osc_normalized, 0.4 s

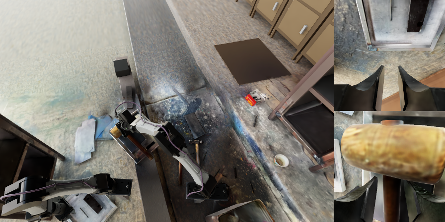R 335 241 358, 28 58 -77, 77 -61 -18, 43. L -129 496 213, 4 3 -100, 82 -58 1, 22. Camera -157 -48 1362, 56 2 -83, 5 -100 0

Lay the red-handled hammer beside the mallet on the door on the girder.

[-0.082, -0.199, 0.184, -0.003, 0.009, -0.014, 0.00, 0.000, 0.000, 0.000, 0.000, 0.000, 0.000, 0.50]
